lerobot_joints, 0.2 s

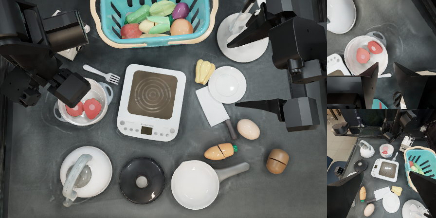R joints -1 72 83 -51 -1 0, -15 -110 311, -4 76 -65, 100 4 -2, 86. L joints 18 84 63 -74 9 146, 37 238 102, -17 4 -98, 63 77 -7, 29. Camera -110 9 706, 12 -1 -99, -6 -100 0
{"right_j1.pos": -0.8, "right_j2.pos": 71.9, "right_j3.pos": 82.7, "right_j4.pos": -50.9, "right_j5.pos": -0.9, "right_j6.pos": 0.4, "right_grip.pos": 100, "left_j1.pos": 18.3, "left_j2.pos": 84.1, "left_j3.pos": 62.9, "left_j4.pos": -73.6, "left_j5.pos": 8.6, "left_j6.pos": 145.8, "left_grip.pos": 33}

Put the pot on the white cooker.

{"right_j1.pos": -0.8, "right_j2.pos": 71.9, "right_j3.pos": 82.7, "right_j4.pos": -50.9, "right_j5.pos": -0.9, "right_j6.pos": 0.4, "right_grip.pos": 100, "left_j1.pos": 18.4, "left_j2.pos": 84.7, "left_j3.pos": 61.6, "left_j4.pos": -71.9, "left_j5.pos": 8.7, "left_j6.pos": 145.9, "left_grip.pos": 34}
